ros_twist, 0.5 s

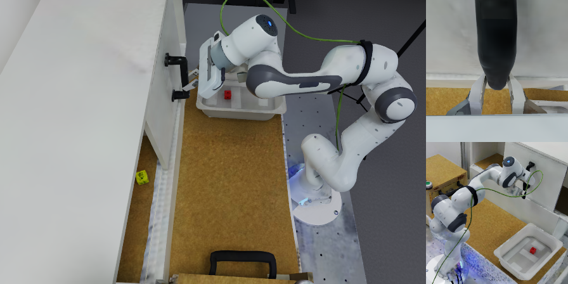R 544 -170 403, 68 1 -73, 1 -100 0, 31. Camera 452 422 1139, 0 -45 -89, -100 -3 2

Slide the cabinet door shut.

twist: {linear: {x: 0.002, y: 0.148, z: 0.003}, angular: {x: 0.00, y: -0.01, z: 0.00}}
gripper: {position: 0.000}
